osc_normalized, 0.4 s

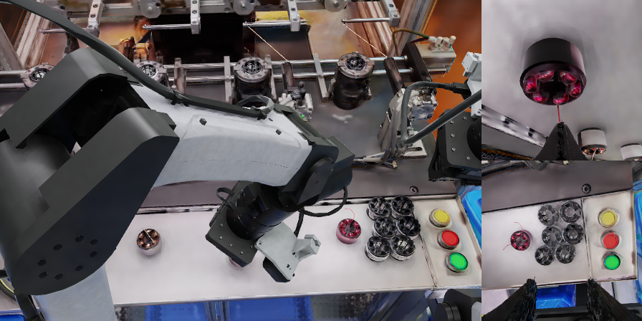R 176 -217 181, 24 7 -97, -17 -98 -11, 37. L 175 67 44, 17 39 -91, -87 50 5, 1. Camera -117 56 622, 60 -3 -80, -6 -100 0

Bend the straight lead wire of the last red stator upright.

[0.000, 0.000, 0.000, 0.000, 0.000, 0.000, 0.21, -0.006, -0.031, -0.002, 0.047, -0.025, -0.017, 1.00]
